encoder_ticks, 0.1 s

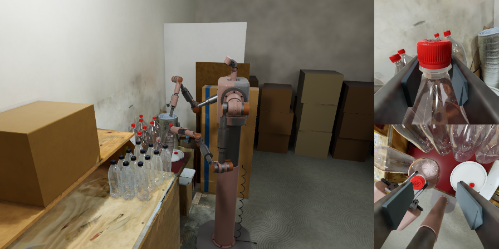R joints 155 -98 -106 -85 32 128 31, 476 -80 422, 20 30 -93, 20 -94 -26, 52. L joints -91 -84 157 -105 69 34 -50, 469 -14 336, 81 -58 -4, -56 -76 -34, 30. Camera 79 1767 1026, 13 -93 -34, -99 -14 0
3814,929,839,1082,2413,3503,2398,52,1015,1097,3835,856,2832,2432,1475,30

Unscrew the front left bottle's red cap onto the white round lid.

3815,916,774,1112,2450,3460,2460,52,1019,1093,3834,859,2841,2430,1471,20
